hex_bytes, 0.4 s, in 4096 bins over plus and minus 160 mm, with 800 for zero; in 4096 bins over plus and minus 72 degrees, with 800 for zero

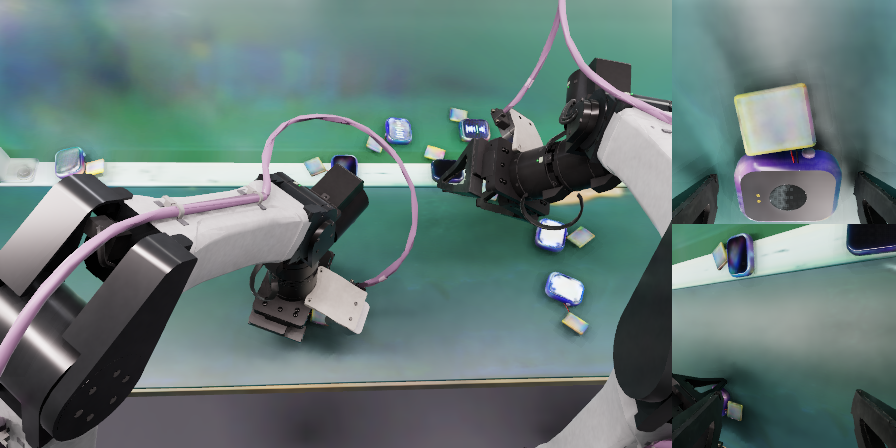R 204 588 393, -54 80 27, 83 56 1, 67. L -14 701 278, -1 100 2, -33 2 -94, 72. Camera 715, 5 86 50, 100 -6 0

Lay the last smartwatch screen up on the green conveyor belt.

81A7FF8048048067FB3C580080080080080080030D
